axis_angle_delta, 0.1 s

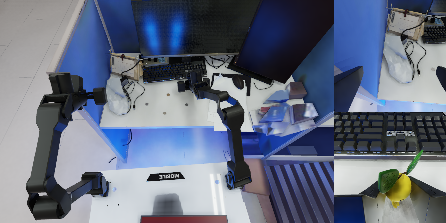R 585 -174 41, 79 7 -61, 9 -100 1, 23. L 326 303 324, 77 1 -64, 1 -100 0, 86. Camera -129 -12 906, 51 -1 -86, -5 -100 -2

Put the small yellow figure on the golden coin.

right position: -0.9 2.7 2.3; rotation: 0.01 -0.02 1.00 3.0; gripper: 1.8
left rotation: -0.01 -0.06 -1.00 0.1
